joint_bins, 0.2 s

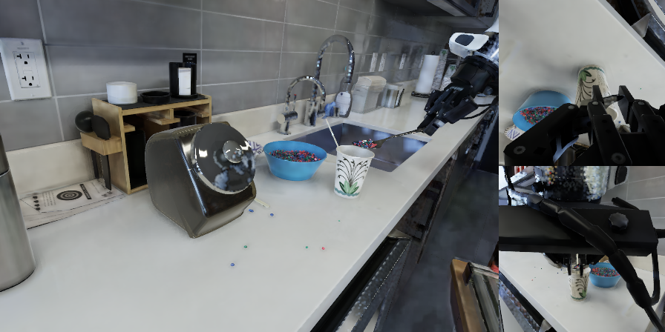R joints -13 -43 -53 -151 -4 125 -83, 238 -309 179, 43 22 -87, -45 90 1, 22. Camera 327 482 342, 38 -84 -39, -90 -43 7

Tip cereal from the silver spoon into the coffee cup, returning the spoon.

129 128 128 128 127 128 128 0
